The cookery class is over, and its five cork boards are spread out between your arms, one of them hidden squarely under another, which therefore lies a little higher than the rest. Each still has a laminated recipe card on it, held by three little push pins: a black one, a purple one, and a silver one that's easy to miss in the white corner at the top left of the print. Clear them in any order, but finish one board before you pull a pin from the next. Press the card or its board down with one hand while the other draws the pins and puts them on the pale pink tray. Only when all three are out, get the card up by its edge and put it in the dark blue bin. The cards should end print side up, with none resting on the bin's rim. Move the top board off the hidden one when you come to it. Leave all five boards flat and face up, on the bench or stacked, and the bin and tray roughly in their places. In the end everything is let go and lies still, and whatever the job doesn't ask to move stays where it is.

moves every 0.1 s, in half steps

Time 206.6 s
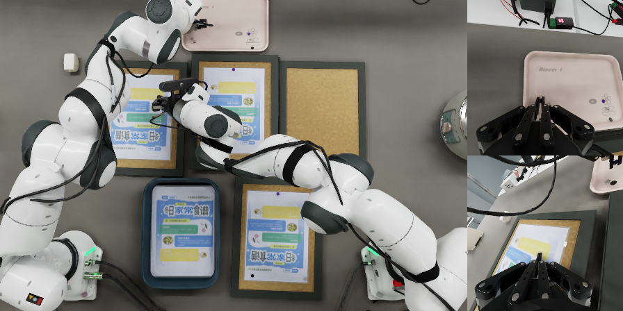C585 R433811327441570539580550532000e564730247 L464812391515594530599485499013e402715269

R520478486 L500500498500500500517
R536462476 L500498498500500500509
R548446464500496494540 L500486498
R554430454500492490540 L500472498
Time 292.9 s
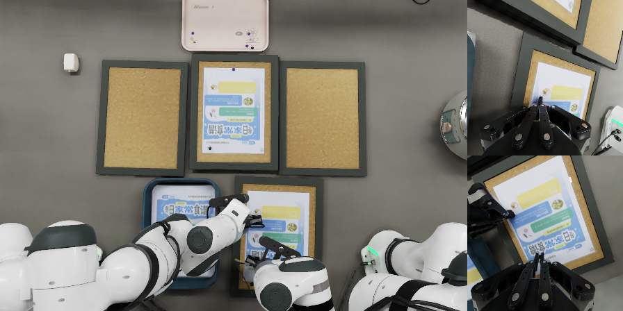C585 R524800193500600504591501459009e604650198 L516812225542590508588457518000e423670207

R564470572506486508491 L496512500
R570472580506484508491 L496512500
R560472568506488508491 L496512500
R558472574506488508491 L496512500
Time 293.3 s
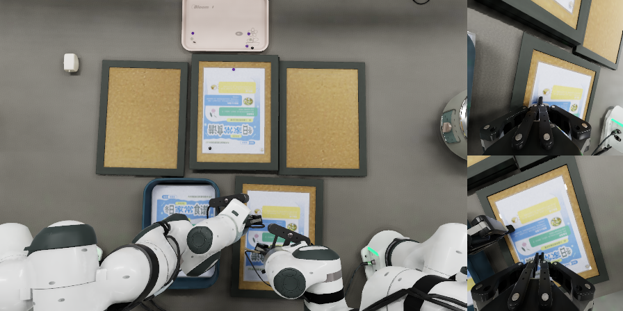C585 R531800202499600505593503464009e610648199 L516812225542590508588457518000e423670207

R554472578506486508491 L496512500
R556474590508482508491 L496512500
R548474576508486508491 L496512500
R542476580508484508491 L496512500
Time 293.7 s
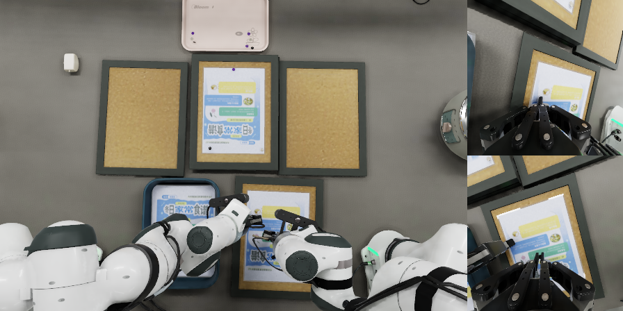C585 R536800213498600507595504469009e614647199 L516812225542590508588457518000e423670207

R536476586510482508491 L496512500
R533476596510480506491 L496512500
R530476580510484506491 L496512500
R524478582510484506491 L496512500
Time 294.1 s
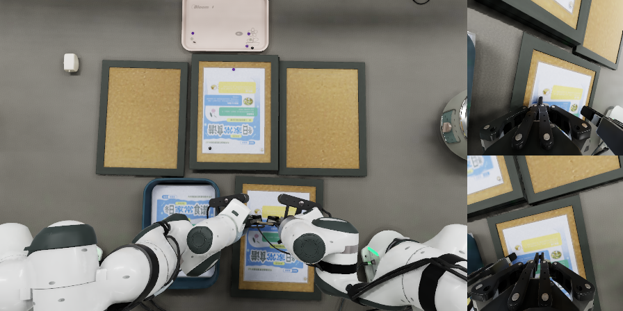C585 R539800224496600509597506475009e615647201 L516812225542590508588457518000e423670207

R516478584510484506491 L496512500
R514480592510482506491 L496512500
R512482576508484504491 L496512500
R502484580508484504491 L496512500
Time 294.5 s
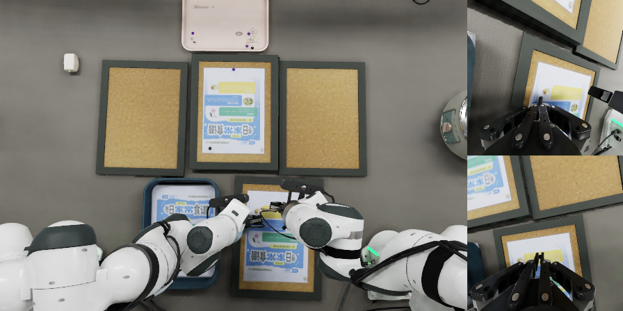C585 R541799237494599513598508482009e615647204 L516812225542590508588457518000e423670207

R492488582508484502491 L496512500
R484490592508482502491 L496512500
R484494578506486502491 L496512500
R480498580506484502491 L496512500
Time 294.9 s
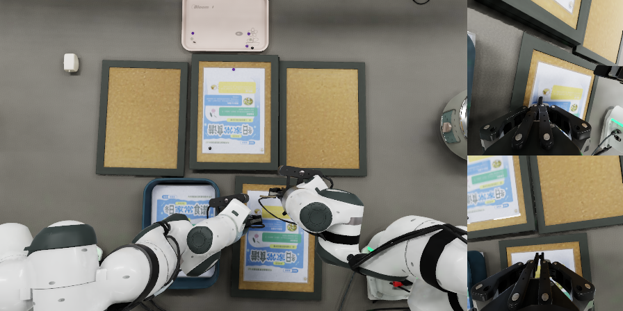C585 R539798249493598516599509488009e614648207 L516812225542590508588457518000e423670207

R478498584506484502491 L496512500
R476498592506482502491 L496512500
R480496578506484502491 L496512500
R478496582506484502491 L496512500
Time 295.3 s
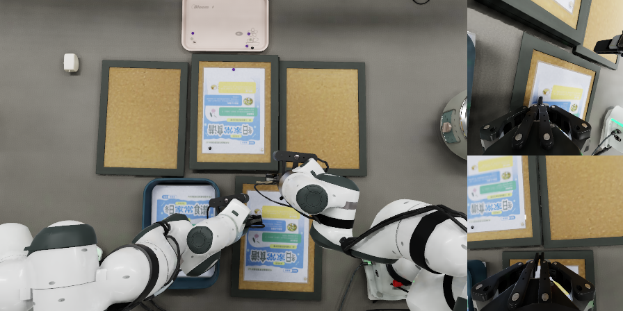C585 R537798261492598518599509494009e609649212 L516812225542590508588457518000e423670207

R476496584508484502491 L496512500
R474494592508482502491 L496512500
R478492576506486502491 L496512500
R478492580506484502491 L496512500
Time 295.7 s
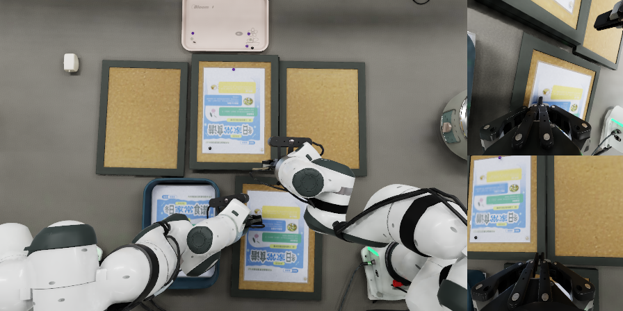C585 R534799273491597521600509500009e605652217 L516812225542590508588457518000e423670207

R476492584508484502491 L496512500
R472490592508482502491 L496512500
R476490578506486502491 L496512500
R476492580506484502491 L496512500
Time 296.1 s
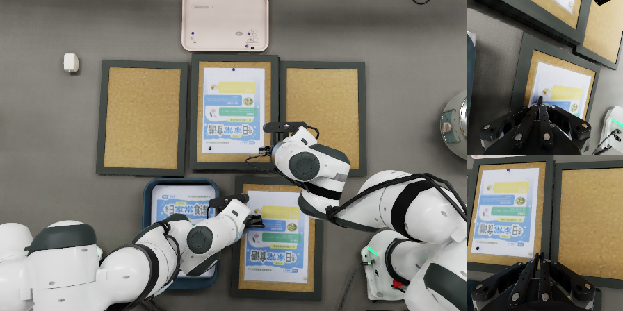C585 R531799284491597523599508506009e602654222 L516812225542590508588457518000e423670207

R474492584506484502491 L496512500
R470490592508484502491 L496512500
R474488576506486504491 L496512500
R472488578506486504491 L496512500
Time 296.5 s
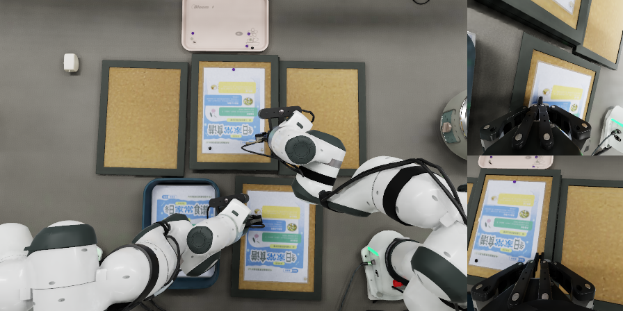C585 R529800296490596526599507512009e599657228 L516812225542590508588457518000e423670207

R472488582506486504491 L496512500
R468486590506484504491 L496512500
R470486574504488504491 L496512500
R468488576504488504491 L496512500
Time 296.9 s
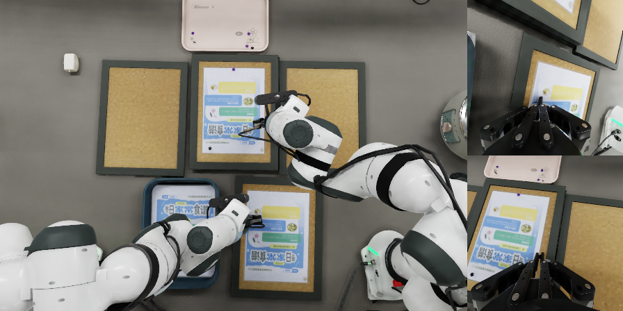C585 R527800309489595529598506518009e597661233 L516812225542590508588457518000e423670207

R466488578504486504491 L496512500
R462486586504484504491 L496512500
R466484572504488504491 L496512500
R466486576504488504491 L496512500
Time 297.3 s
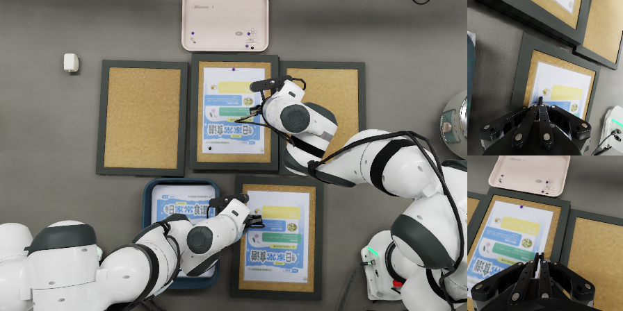C585 R524801320487594531597505524009e595666239 L516812225542590508588457518000e423670207

R466486578504486504491 L496512500
R464484586504484504491 L496512500
R468482572502488504491 L496512500
R470482578502488504491 L496512500
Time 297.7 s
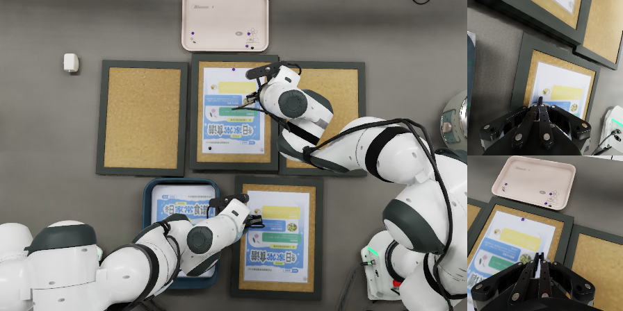C585 R521801332485593533595505530009e594671245 L516812225542590508588457518000e423670207

R468482580502488504491 L496512500
R464480590504486502491 L496512500
R468480574502488502491 L496512500
R466480576502488504491 L496512500
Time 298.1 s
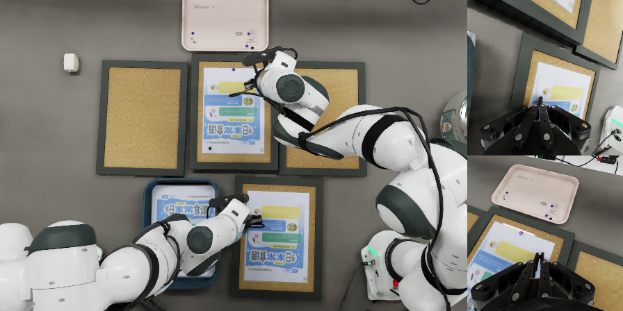C585 R518802343484592535593503536009e593677251 L516812225542590508588457518000e423670207

R464480580502486504491 L496512500
R462478590502486504491 L496512500
R468478576502488504491 L496512500
R466478582502488504491 L496512500
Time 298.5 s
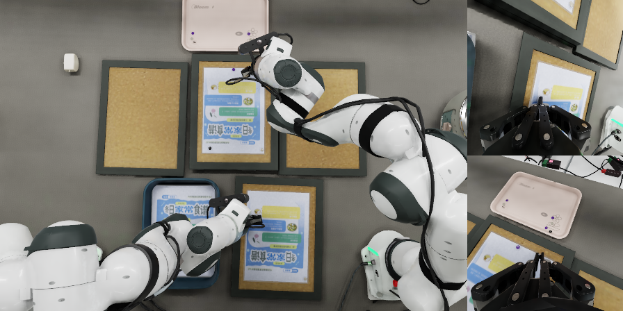C585 R515802355482591537591502541009e593684256 L516812225542590508588457518000e423670207

R464478584502486504491 L496512500
R459476594504484506491 L496512500
R464474578502488506491 L496512500
R464476582502488506491 L496512500
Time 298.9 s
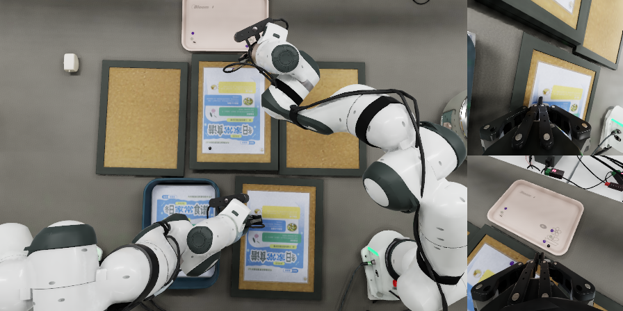C585 R513803366480590538589500546009e593692262 L516812225542590508588457518000e423670207

R464476582502488506491 L496512500
R462474584502486506491 L496512500
R464472576502488508491 L496512500
R466476568502490508491 L496512500
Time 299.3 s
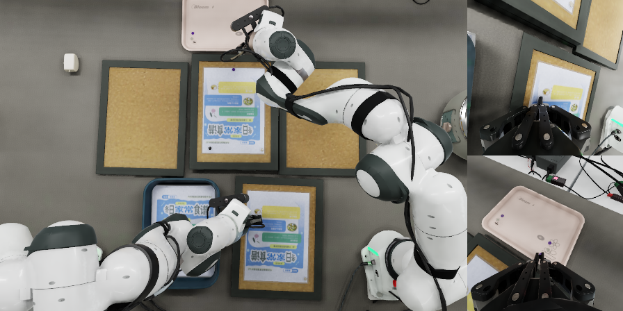C585 R510804376479589540586498550009e592701265 L516812225542590508588457518000e423670207

R470478556500490508491 L496512500
R472478548500492508491 L496512500
R474476540498492508491 L496512500
R476472534498494508491 L496512500
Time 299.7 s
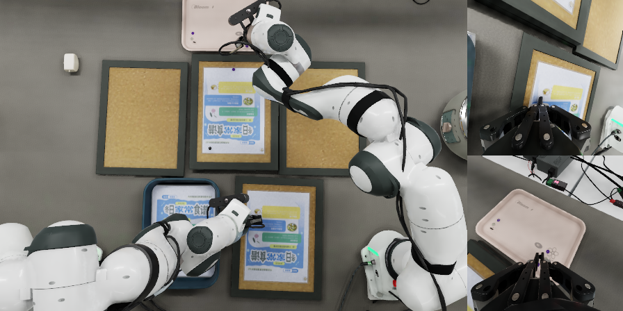C585 R509806382479589540585497553009e591710268 L516812225542590508588457518000e423670207

R478474526498494508491 L496512500
R480478522498494508491 L496512500
R482480516498494508491 L496512500
R482482514498494508491 L496512500
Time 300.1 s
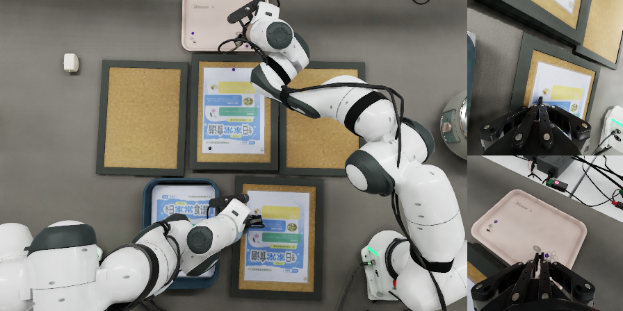C585 R508808385478589541584496553009e590714268 L516812225542590508588457518000e423670207

R482476510496496508491 L496512500
R482470510496496508491 L496512500
R482466508496496508491 L496512500
R482462506496496508491 L496512500
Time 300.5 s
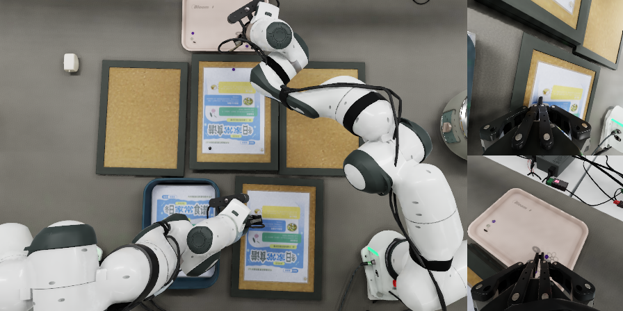C585 R508809385478589541584497553009e590717269 L516812225542590508588457518000e423670207

R484462504496496508491 L496512500
R484462502496496508491 L496512500
R488468502498496506491 L496512500
R496478502 L496512500
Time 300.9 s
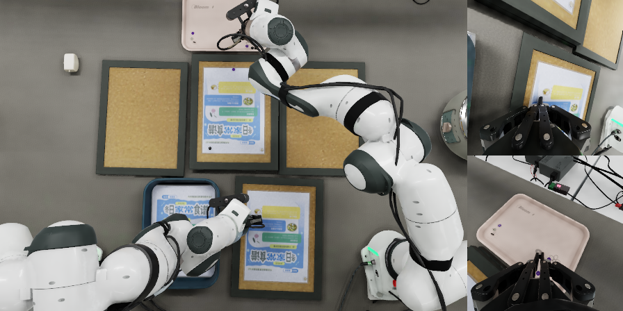C585 R505805386475588540584500554009e590717269 L516812225542590508588457518000e423670207

R502488500 L496512500
R504496496 L496512500
R504498494 L496512500
R502498494 L496512500
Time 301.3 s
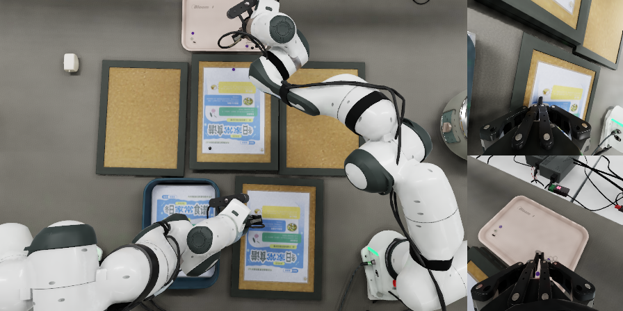C585 R505804387474588539584500555009e590717269 L516812225542590508588457518000e423670207

R502498494 L496512500
R502498494 L496512500
R502500494 L496512500
R502500494 L496512500
R502502496 L496512500
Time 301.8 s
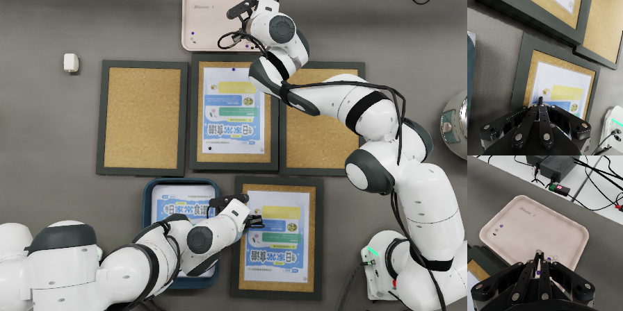C585 R505804386474588539583500555009e590716269 L516812225542590508588457518000e423670207

L496512500
L496512500
R502500504 L496512500
R502500504 L496512500
R502500504 L496512500
R500500504 L496512500
L496512500
L496512500
R500508504 L496512500
R500514504 L496512500
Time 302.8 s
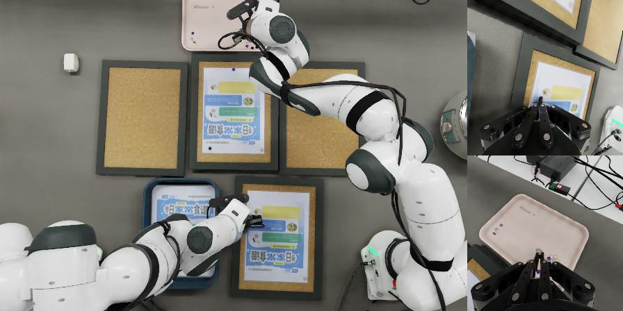C585 R506804386474589539583500555009e591715269 L516812225542590508588457518000e423670207

R500526504 L496512500
R500536504 L496512500
R498540506 L496512500
R494542508 L496512500
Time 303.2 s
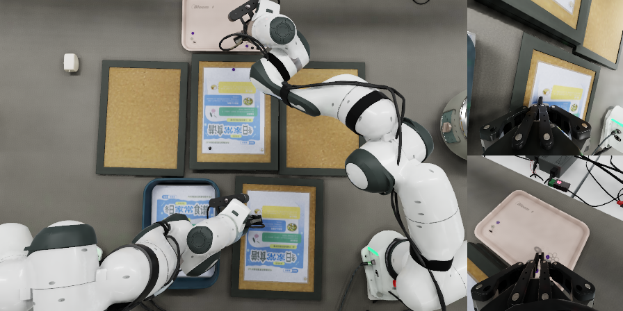C585 R507808385475589538584500555009e591716269 L516812225542590508588457518000e423670207

R492530510 L496512500
R490520512 L496512500
R488510514504500504517 L496512500
R488506514504500502517 L496512500
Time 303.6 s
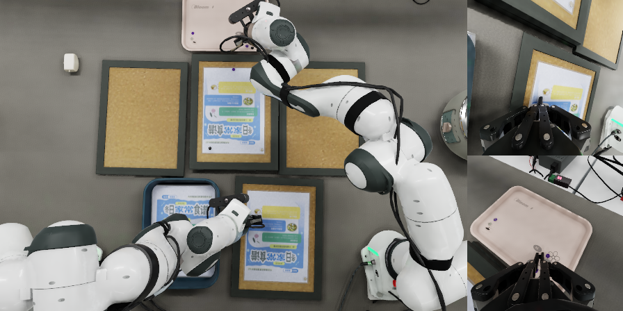C585 R508810385475589537584500555014e591718269 L516812225542590508588457518000e423670207

R488506514504500502517 L496512500
R488506514504500502507 L496512500
R488506512 L496512500
R490502512 L496512500
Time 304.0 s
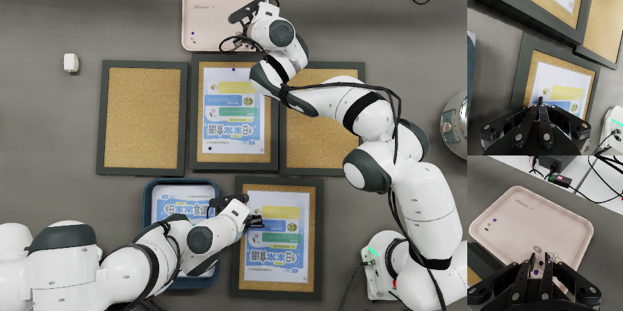C585 R507811385475589538584500555026e590719269 L516812225542590508588457518000e423670207

R494498510 L496512500
R498494508 L496512500
R500492506 L496512500
R502494502 L496512500
